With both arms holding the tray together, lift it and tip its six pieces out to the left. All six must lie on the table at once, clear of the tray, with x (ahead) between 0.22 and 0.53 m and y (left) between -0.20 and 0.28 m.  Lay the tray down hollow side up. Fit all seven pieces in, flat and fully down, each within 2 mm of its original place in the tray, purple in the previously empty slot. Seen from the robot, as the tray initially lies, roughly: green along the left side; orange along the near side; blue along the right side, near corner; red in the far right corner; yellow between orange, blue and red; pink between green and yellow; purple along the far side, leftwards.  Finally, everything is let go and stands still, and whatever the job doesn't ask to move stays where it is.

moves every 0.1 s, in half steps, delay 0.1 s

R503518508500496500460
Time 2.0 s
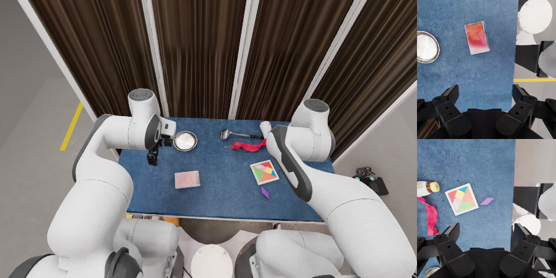C555 R582703360501600496494496400085e573615245 L454704368499600497494497400085e449616252

R508536517500494500460
R519574532502490501460
R523596542502484501467
R526608546502482501476
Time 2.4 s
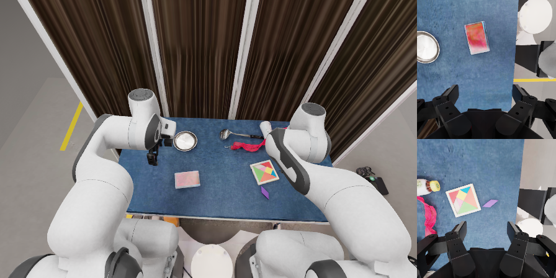C555 R585714364500600496500496400059e574613253 L454704368499600497494497400085e449616252

R525606550503484499485
R525602550504484500494
R523604547502482501500
R525604548502482501500
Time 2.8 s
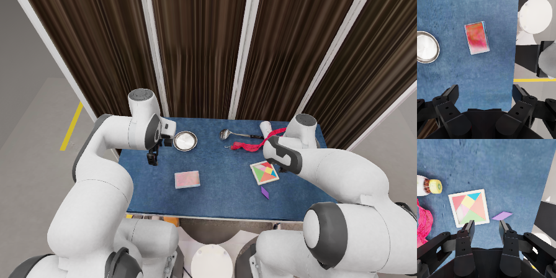C555 R589733372501600498511498401040e576608273 L454704368499600497494497400085e449616252

R524604551502484501500
R520592545502486501500
R517578538502488501500
R512548527502492501500
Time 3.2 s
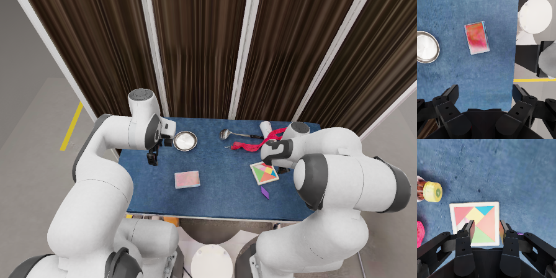C555 R595757382501600499524499403040e579612302 L454704368499600497494497400085e449616252

R508532517502494501500
R503512508
R498504504
hold
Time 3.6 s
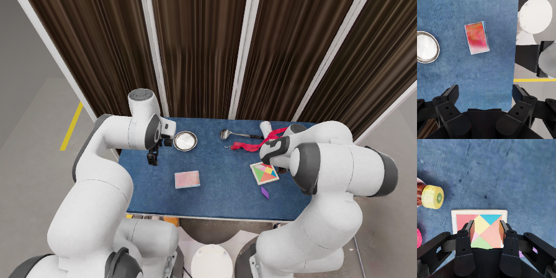C555 R596763385501600500528500404040e580615310 L454704368499600497494497400085e449616252

hold
hold
hold
R515512506 L500500500500500500460
R531526513 L500500500500500500460
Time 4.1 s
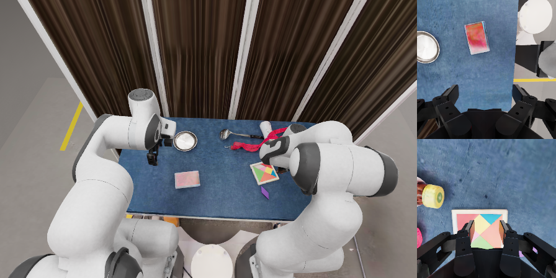C555 R596763385500600500528500404040e580615310 L454704368499600497494497400085e449616252

R544548519 L500500500500500500460
R542560520 L500500500500500500460
R521550513 L500500500500500500460
R504534506 L500500500500500500469
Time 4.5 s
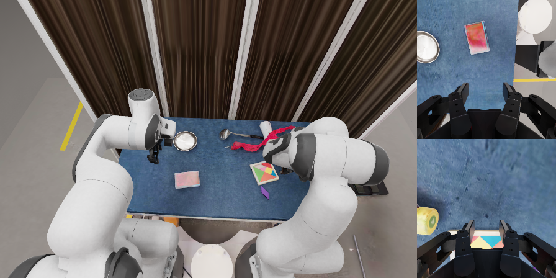C555 R604773388500600500528499404040e583620320 L454704368499600497494497400051e449616252

R489510500 L500500500500500500478
R486502496 L500500500500500500487
R475500492500504500500 L500500500500500500495
R463500491
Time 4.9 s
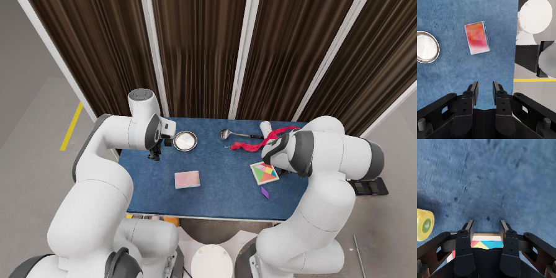C555 R603776388500600500527500404040e583622323 L454704368499600497494497400024e449616252

R446500490500508500500
R437500489500510500500
R431498488500510500500
R427500488500512500500
